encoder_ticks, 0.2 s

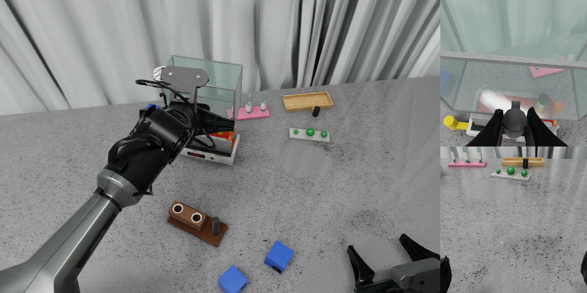R joints 2 -1 3 0 18 -3, 179 -283 55, 97 6 -25, 7 -100 3, 100. L joints -38 102 -99 22 43 -32, 449 40 197, 79 -23 -56, -27 -96 1, 17. Camera 8 50 657, 60 -8 -80, -14 -99 0
2072,2036,2080,2045,2255,2019,100,1619,3207,925,2299,2536,1681,17

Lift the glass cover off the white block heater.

2072,2036,2080,2045,2255,2019,100,1623,3131,980,2358,2533,1615,0
